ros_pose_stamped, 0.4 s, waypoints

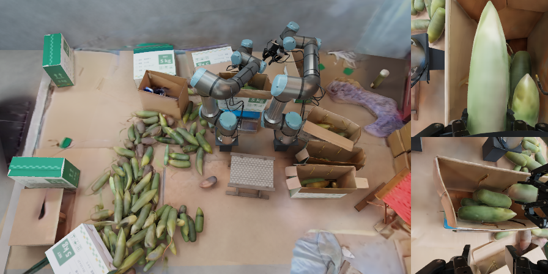R 434 -64 470, -11 40 -91, 7 92 39, 50. L 325 99 368, -30 1 -95, 95 -4 -30, 48. Camera -949 364 2039, 45 0 -89, 0 -100 0
right_pose: {position: {x: 0.4338, y: -0.0636, z: 0.4698}, orientation: {x: -0.023, y: -0.977, z: -0.201, w: 0.062}}
right_gripper: {position: 0.0503}
left_pose: {position: {x: 0.3251, y: 0.0992, z: 0.3683}, orientation: {x: -0.713, y: -0.684, z: 0.106, w: 0.109}}
left_gripper: {position: 0.0484}

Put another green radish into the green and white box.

right_pose: {position: {x: 0.4336, y: -0.0636, z: 0.4697}, orientation: {x: -0.023, y: -0.977, z: -0.201, w: 0.062}}
right_gripper: {position: 0.0498}
left_pose: {position: {x: 0.3210, y: 0.0992, z: 0.2978}, orientation: {x: -0.711, y: -0.682, z: 0.121, w: 0.125}}
left_gripper: {position: 0.0086}
